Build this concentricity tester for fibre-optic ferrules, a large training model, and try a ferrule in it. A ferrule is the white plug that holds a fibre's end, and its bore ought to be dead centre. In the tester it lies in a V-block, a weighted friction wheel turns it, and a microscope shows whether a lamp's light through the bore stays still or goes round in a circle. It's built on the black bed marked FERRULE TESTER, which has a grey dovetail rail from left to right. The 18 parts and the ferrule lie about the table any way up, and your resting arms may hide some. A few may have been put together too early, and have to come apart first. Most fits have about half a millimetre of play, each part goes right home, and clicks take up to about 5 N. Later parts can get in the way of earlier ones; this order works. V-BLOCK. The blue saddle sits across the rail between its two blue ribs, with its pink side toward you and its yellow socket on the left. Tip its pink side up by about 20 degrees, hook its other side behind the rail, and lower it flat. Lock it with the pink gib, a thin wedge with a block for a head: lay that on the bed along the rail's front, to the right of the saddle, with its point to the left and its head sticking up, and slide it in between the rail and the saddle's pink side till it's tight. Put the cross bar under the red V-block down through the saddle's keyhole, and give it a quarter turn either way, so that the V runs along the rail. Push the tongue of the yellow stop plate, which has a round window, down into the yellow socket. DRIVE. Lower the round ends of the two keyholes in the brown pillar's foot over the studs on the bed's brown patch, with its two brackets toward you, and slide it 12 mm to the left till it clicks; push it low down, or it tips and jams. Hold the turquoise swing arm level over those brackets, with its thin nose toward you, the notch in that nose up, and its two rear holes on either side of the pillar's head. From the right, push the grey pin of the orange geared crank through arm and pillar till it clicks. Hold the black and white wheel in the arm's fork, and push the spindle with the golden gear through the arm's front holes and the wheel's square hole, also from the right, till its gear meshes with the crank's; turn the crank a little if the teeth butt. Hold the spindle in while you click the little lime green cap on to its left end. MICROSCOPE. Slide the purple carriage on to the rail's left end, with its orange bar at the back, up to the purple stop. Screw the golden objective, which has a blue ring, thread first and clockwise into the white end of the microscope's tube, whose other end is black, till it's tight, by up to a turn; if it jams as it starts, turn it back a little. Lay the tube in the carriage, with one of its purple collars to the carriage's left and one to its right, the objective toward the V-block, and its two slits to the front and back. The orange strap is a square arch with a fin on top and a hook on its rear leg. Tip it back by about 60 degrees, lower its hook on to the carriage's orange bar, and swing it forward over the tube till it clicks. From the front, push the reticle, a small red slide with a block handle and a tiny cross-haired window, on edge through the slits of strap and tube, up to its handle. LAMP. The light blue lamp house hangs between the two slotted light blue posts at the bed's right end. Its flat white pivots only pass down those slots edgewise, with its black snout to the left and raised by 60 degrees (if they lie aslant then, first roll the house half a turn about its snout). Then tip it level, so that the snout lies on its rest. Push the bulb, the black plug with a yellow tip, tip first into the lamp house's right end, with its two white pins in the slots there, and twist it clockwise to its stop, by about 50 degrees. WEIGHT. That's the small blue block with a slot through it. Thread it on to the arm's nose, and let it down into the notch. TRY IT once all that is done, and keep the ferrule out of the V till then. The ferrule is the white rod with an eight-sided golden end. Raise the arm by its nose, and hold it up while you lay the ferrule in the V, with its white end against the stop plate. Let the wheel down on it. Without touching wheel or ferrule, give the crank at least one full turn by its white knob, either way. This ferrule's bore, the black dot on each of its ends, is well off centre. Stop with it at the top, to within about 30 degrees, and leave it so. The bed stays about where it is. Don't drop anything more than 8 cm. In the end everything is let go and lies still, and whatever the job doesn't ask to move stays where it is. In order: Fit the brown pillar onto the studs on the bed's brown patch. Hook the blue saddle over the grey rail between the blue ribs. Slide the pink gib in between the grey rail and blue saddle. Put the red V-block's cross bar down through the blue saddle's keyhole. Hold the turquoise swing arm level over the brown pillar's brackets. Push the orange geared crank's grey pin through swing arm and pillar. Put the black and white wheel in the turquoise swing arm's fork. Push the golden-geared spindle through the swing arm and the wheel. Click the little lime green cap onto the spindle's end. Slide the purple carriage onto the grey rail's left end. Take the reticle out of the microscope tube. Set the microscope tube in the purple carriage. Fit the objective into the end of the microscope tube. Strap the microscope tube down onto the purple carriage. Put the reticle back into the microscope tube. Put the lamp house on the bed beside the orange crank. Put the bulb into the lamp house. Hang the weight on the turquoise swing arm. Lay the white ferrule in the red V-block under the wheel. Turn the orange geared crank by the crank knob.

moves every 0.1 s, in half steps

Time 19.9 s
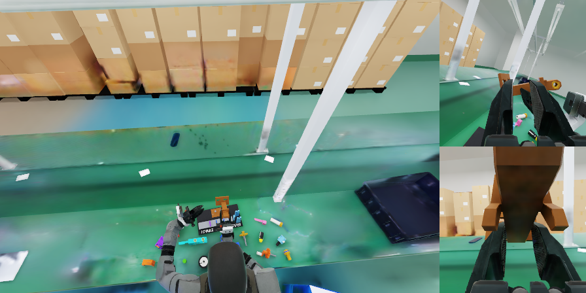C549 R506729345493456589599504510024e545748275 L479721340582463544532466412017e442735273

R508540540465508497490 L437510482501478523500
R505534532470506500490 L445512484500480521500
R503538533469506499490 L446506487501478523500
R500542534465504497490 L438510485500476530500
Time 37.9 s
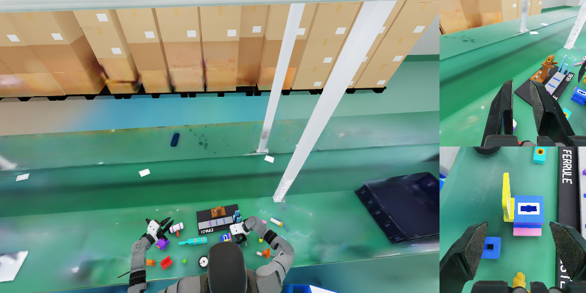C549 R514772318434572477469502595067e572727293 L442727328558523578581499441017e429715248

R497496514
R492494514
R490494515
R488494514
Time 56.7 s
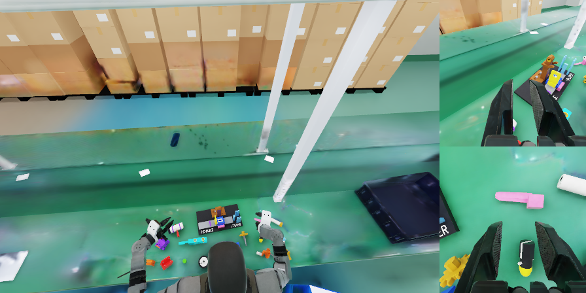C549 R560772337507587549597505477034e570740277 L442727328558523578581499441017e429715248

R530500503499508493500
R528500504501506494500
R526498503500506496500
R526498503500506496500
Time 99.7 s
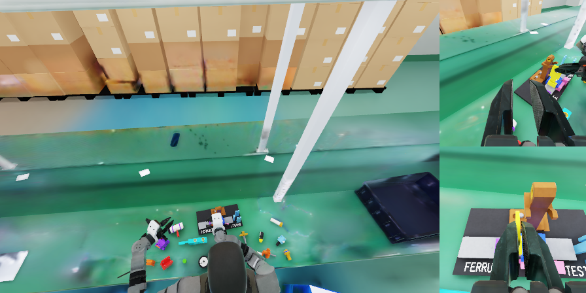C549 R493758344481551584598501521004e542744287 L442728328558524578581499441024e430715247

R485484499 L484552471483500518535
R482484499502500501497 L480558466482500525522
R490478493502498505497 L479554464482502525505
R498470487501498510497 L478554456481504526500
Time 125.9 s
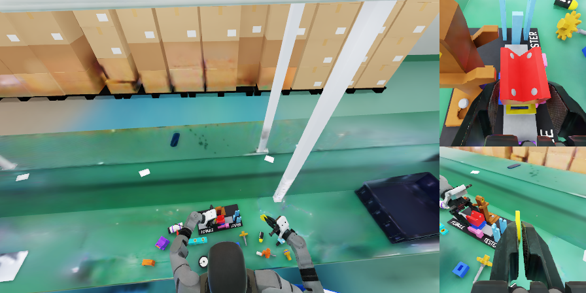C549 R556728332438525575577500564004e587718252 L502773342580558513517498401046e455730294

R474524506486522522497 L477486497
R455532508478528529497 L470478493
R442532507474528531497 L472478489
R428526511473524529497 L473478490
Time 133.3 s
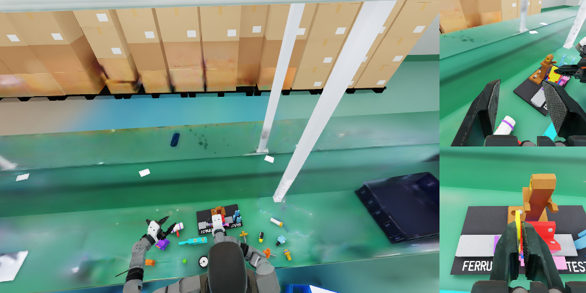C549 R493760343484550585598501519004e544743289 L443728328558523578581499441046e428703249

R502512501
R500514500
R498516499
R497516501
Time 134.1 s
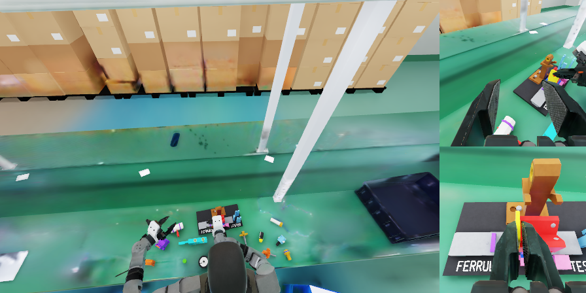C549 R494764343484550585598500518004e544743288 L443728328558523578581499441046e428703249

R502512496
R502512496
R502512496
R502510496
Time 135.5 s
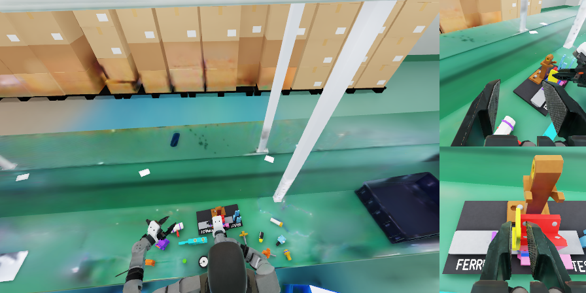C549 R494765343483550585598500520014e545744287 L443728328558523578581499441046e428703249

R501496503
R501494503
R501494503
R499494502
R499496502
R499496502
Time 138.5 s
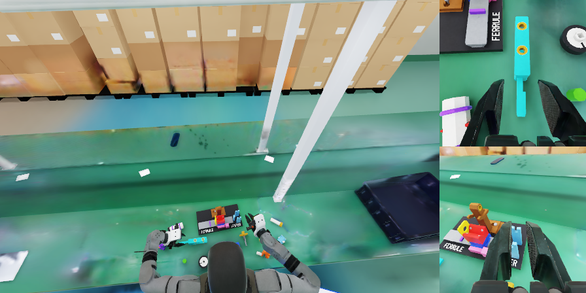C549 R537738339453528584588510546014e588719265 L454770314570570511515501401037e432722268

R575446500518480492500 L506502497
R571448495518480492500 L505502496
R549452501516488495500 L504500497
R540462497512490495500 Le498488508
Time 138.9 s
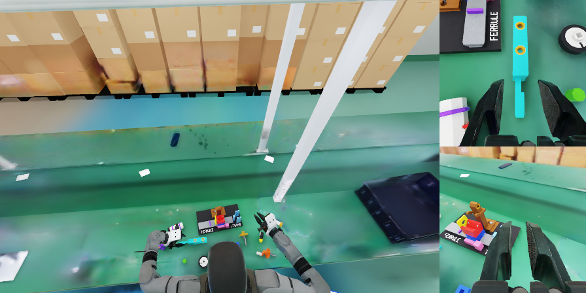C549 R546732337445524580583504556014e590711259 L455770313570570509513500401037e432722268

R537476490506490494500 Le498488508
R539484487504490493500
R534482491506492494500
R530486491505494496500
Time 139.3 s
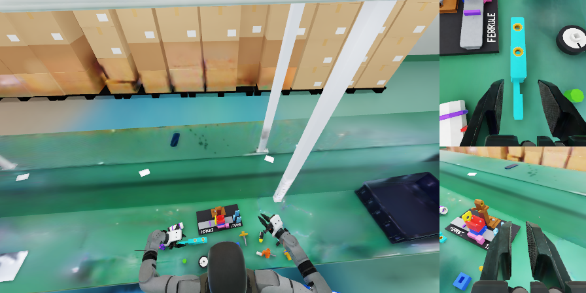C549 R550730334440524576579502561014e590708256 L455770313571570509513499401037e431721268

R529490493503496495500 L498498504
R525492495
R522494496502498496500
R522496496
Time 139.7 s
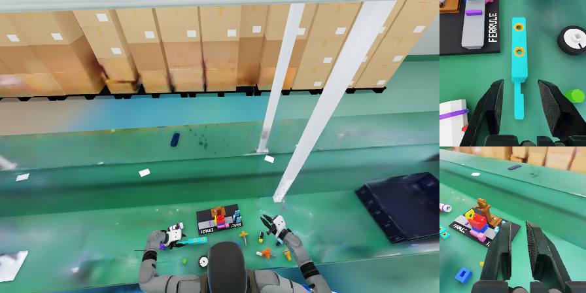C549 R553728333438524574577502564014e590707254 L455770313571570509513500401037e431721268

R522496496500500496500
R522498496500500496500
R518498501
R517500502
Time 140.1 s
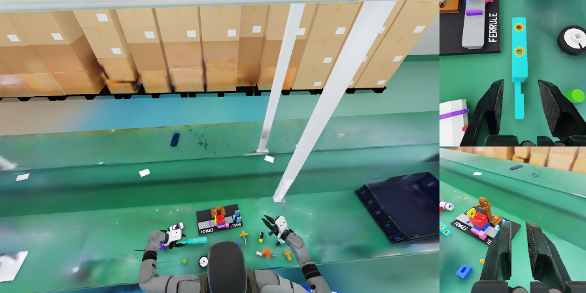C549 R554728332436524573576501565014e590707253 L455770313571570509513500401037e431721268

R514500503
R512500502
R512500504
R512502504
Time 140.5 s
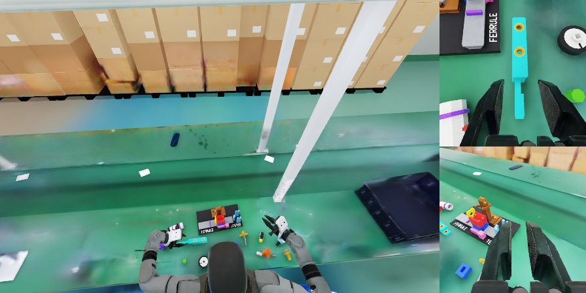C549 R555728332437524574576501565014e590707253 L455770313571570509513500401037e431721268

R510502503
R506502501
hold
hold
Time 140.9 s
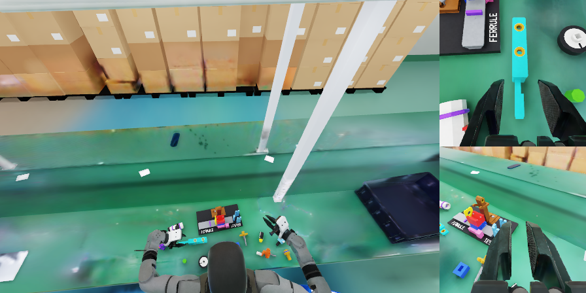C549 R556728332438525574577501564014e590707253 L455770313571570509513500401037e431721268

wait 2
L511512501
L521520502
L522522501
L522522498
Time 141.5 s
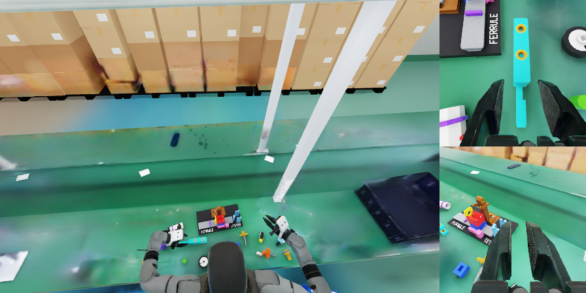C549 R556728332438525574577500564014e590707253 L457772314571570510514501401037e432722269

L519520499
L522520498
L515516497
L513514498
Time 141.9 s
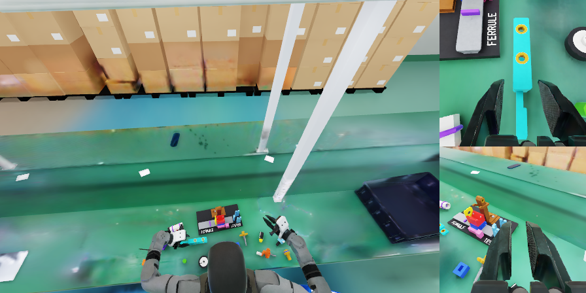C549 R556728332438525574577500564014e590707253 L460774314571570510514501401037e432723269

L513514498
L513514498
L512514499
L514512499
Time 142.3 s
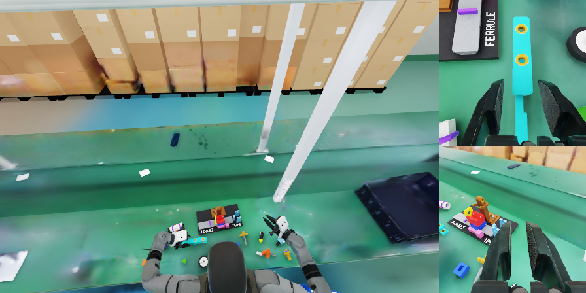C549 R556728332438525574577500564014e590707253 L461776314571570510514500401037e433724269

L512512499
L508508498498502499464
L506506497498502499464
L504506497498502499478
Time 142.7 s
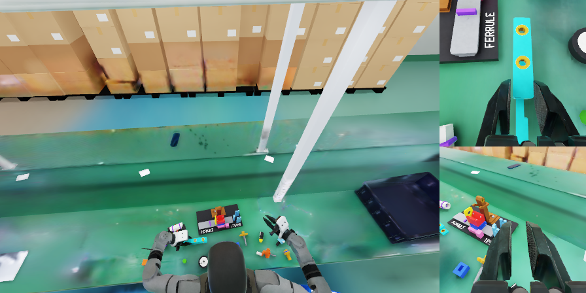C549 R556728332438525574577500564014e590707253 L462777315571570510514500401022e433725269

L504506497500502500480
L504506497500500500479
L504504497499500502479
L504504497
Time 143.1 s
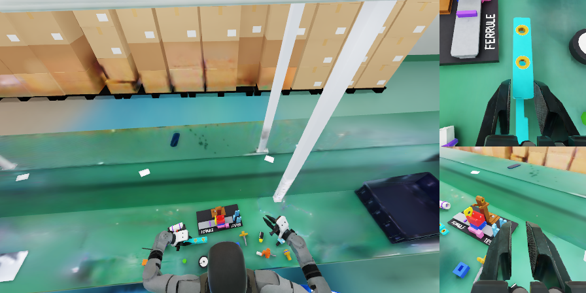C549 R556728332438525574577500564014e590707253 L463776315571569510513501401022e433725270

L500504496
L498504495
L500504496
L500504496
L500504496
L500504496
L500504496
R506524485498508504510 L499492497
R512548470494518506510 L500482500
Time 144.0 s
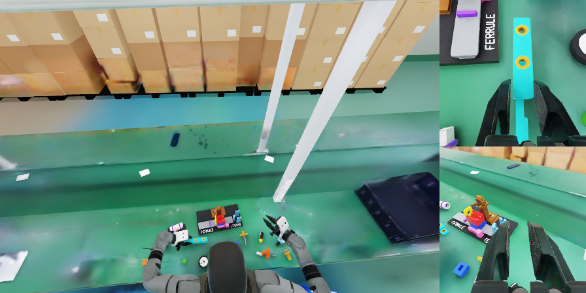C549 R556730331439525576578502562020e589708251 L463776315571570510513500401022e433724269

R512562461495524509506 L499474502500500500490
R512564457496528512500 L501460507504498497490
R514564453497530514500 L501448510506496494490
R509550462496524512500 L503454511506496494490
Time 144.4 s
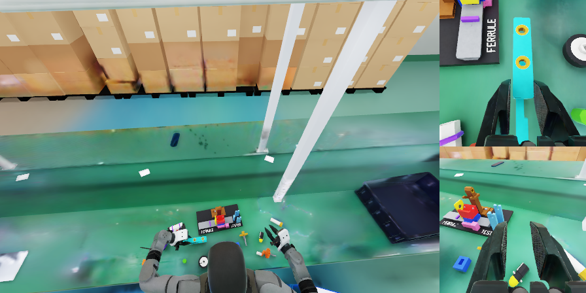C549 R560741323452523585588509547023e584714241 L462772314570571510514500401022e431721268

R510548460499524511500 L502454522508486486490
R514552457502530513500 L499452531510474481490
R513544464501524512500 L496458529510476485490
R510546460501522510500 L494454528511478483490
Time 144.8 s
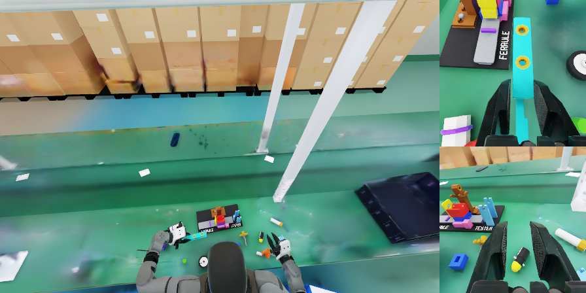C549 R563748317465519592594514532023e577720233 L462766317573565520526502403022e430719266

R512548452502524508500 L492450532512476482490
R513548450502526508500 L488452530511476483490
R506542442501526507500 L486446531514476483490
R504538434501528507500 L481442531515474481490
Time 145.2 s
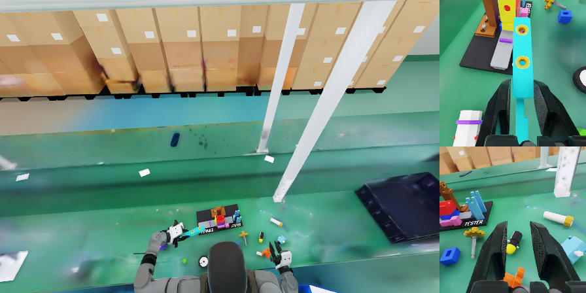C549 R568756309482516597597517515023e568723227 L459761321575557534539503408022e429717263

R500532441501526507500 L483446527514476483490
R497528442502528505500 L479436530515474481490
R497528435502532508500 L474426531516470479490
R490544433501538510500 L465414531519466476490
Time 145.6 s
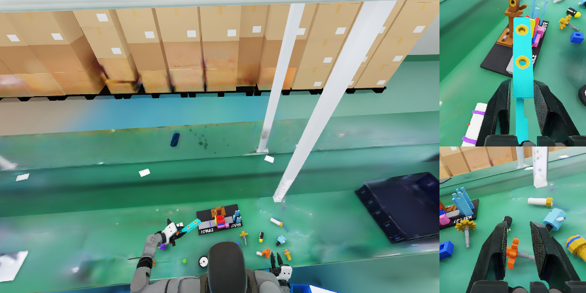C549 R570761298502514599598520495023e557725223 L455753324573548549555502416022e428713259

R481554442501538512500 L463406530522464476490e496474470
R469564470498528512500 L461404527521466477490e498472470
R463560489498516512500 L464406524522470480490
R463552501496506512500 L470414522520476484490
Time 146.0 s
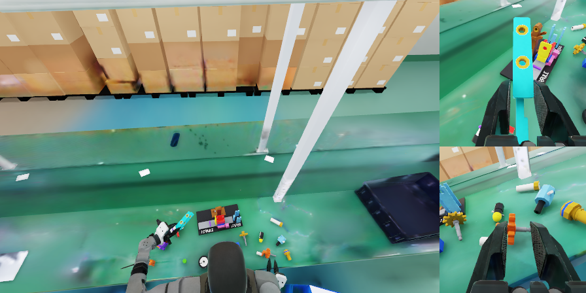C549 R567770293518514597594525479023e547730224 L448742326566537566571500429022e428708254

R473534499496504507500 L477424517518482487490
R479516498497500505500 L483434516517486489490
R483506498 L486442513515488492490
R485502499 L489448512514490494490
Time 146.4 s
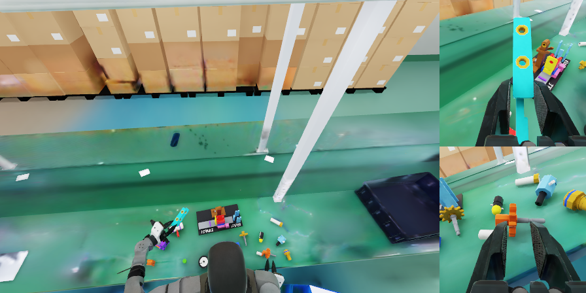C549 R566773293519515597594526477023e546732226 L444736326561531573577498436022e428704252

R485502499 L493456510512494495490
R485502499 L494458511512496495490
R487500500 L494464508509496496490
R493500501 L493470505509494496490
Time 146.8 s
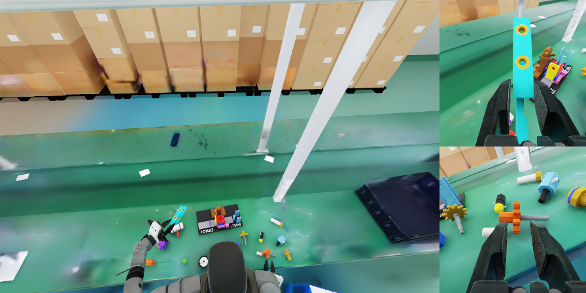C549 R564773293519516597594527478023e545732225 L443732327559527576579499439022e428703251

L494470506509494496490
L494470506509494496490
L494476506506498497490
L497480505505498498490
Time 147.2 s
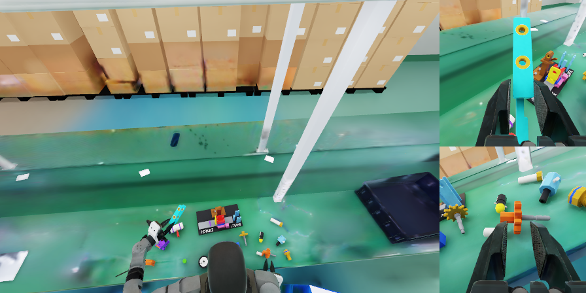C549 R564773293518516597594528478023e545732225 L443729327558525578581499441022e428703250

L497486505
L498488504
L498486504
L498486504
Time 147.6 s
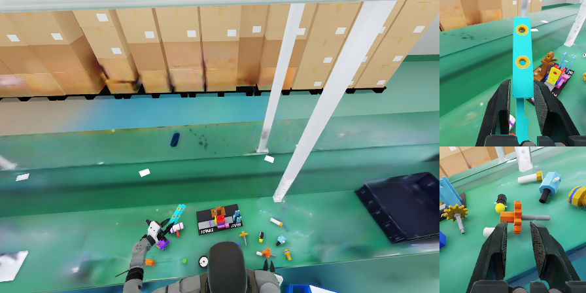C549 R564773293518516597594528478023e545732225 L442729327557525578581499441022e428703250

L498490504
L499496502
hold
hold
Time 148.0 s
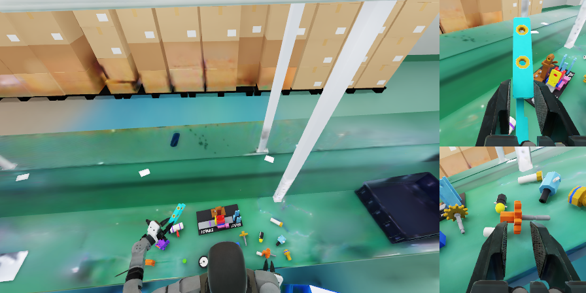C549 R564773293518516597593528478023e545732226 L442728328557524579581499441022e428702250

hold
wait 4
R503500515
R505502528
R505502528
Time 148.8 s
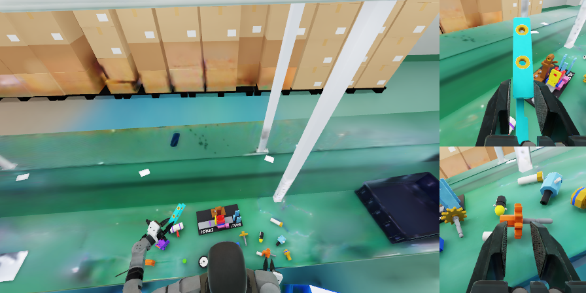C549 R564774296519516597593528477023e546733226 L442728328557523579581499441022e428702250

R506502523
R505502521
R506502523
R503502515
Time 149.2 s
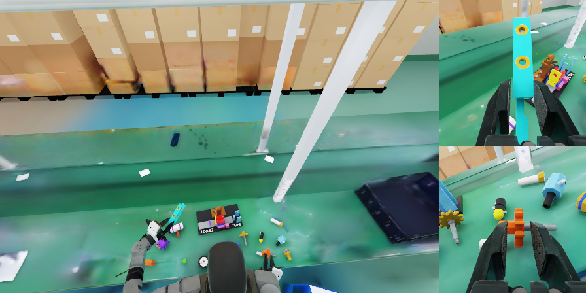C549 R565774300519516597593528477023e547734228 L442728328557523579581499441022e428702250

R502502513
R503500511
R504500514
R503500515
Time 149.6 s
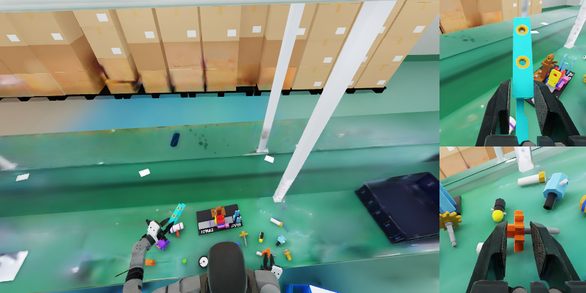C549 R565775302519516597593528477023e548735229 L442728328557523579581499441022e428702250

R503500515
R502500513
R502498508501500498477
R503498504501500498477
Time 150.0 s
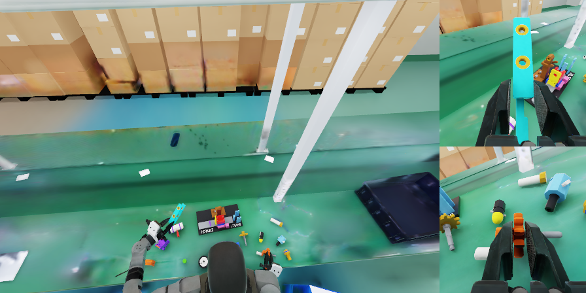C549 R566775303519516597593528477011e548736230 L442728328557523579581499441022e428702250

R501498503501500498489
R501498503501500498492
R501498503501500498491
R502498501501498498491
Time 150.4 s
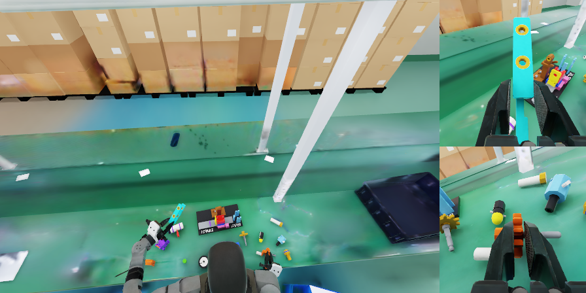C549 R566775303519516597593528477010e548736230 L442728328557523579581499441022e428702250

hold
hold
hold
hold
R500486500 L506506497497494485490
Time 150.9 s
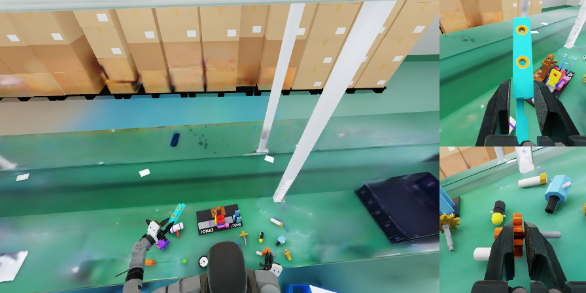C549 R566775303519516597594527478010e549736229 L442728328557523579581499441022e428703249

R500474500 L514514491495486472490
R493452512504496502491 L516522488491480461490
R483438527507490504491 L515528485490478460490
R473434547512482504491 L511526488489480465490
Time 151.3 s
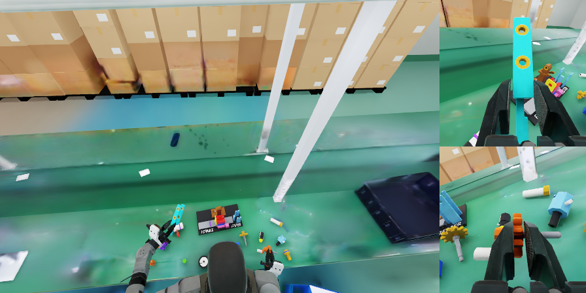C549 R565767306515513598594528481010e551733227 L444731326551515584585481451022e429706246

R466438554516478504491 L510526490489482469490
R462444559516476504491 L511524492489486474490
R475464539512486504491 L508518493492490482490
R472464535510484503491 L511518492492492482490
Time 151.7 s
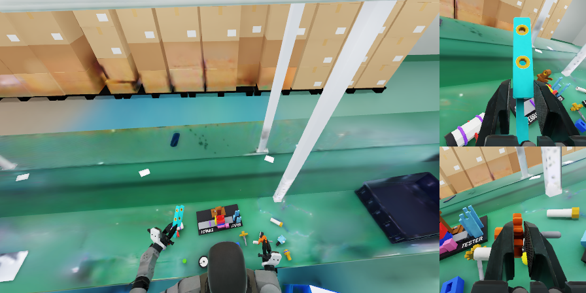C549 R560758314503505600595530496010e555734230 L445734325546512588586467460022e430709243

R466456538512482502491 L514522491490490476490
R457444547518476501491 L517528489487488473490
R453440545520474501491 L524528490488488471490
R453440541519472499491 L531528489487490470490e512534482
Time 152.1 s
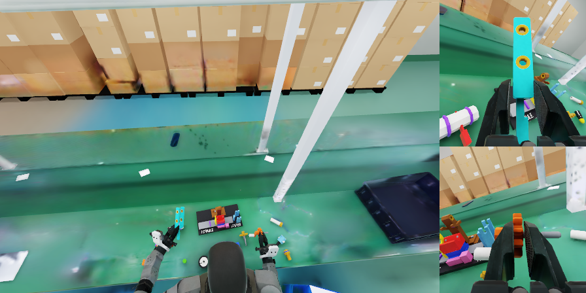C549 R553749322489495599595528512010e559737234 L447737324540510591582453469022e431712241

R454444534517474498491 L531526489488492471490
R452444531520474497491 L538528489487494470490
R447440531521474495491 L547530489485496469490
R455448524518476496491 L544526490487496470490
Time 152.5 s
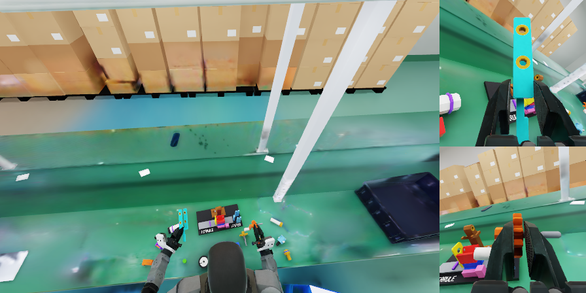C549 R545740328473485595593523530010e563739240 L452741323537510592574437477022e433717239

R454446523520476493491 L554524488486498467490
R451444524524474490491 L564522487485500465490
R460454519521478491491 L557516487488502471490e521536486
R459456517522478489491 L566514488488504468490e525540486
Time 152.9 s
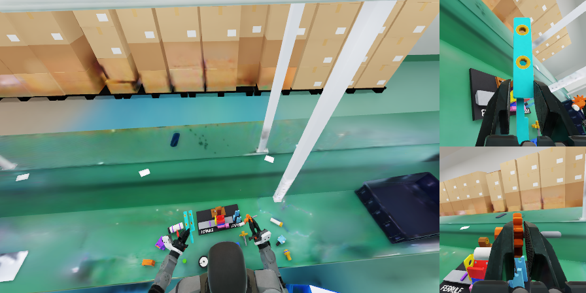C549 R538732332460475588588515545010e567741247 L460745322536509593562423483022e435723238

R457452517525478486491 L577512487488506464490
R450446521533476481491 L595508488486510458490
R450450521533476477491 L601508486485510456490
R456456519534478475491 L603506490484512453490
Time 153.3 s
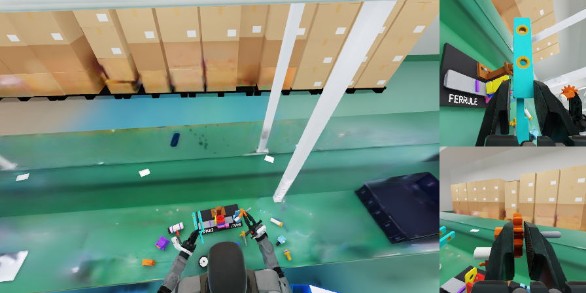C549 R529723336444465575581496558010e568743257 L473746322539506592543410488022e441730237

R458460518535480473491 L604506492486514454490
R461466518535482473491 L604512497485516456490e553558511
R463470519535484473491 L603516499483516455490e561558513
R477480513523490483491 L574516497487514470490
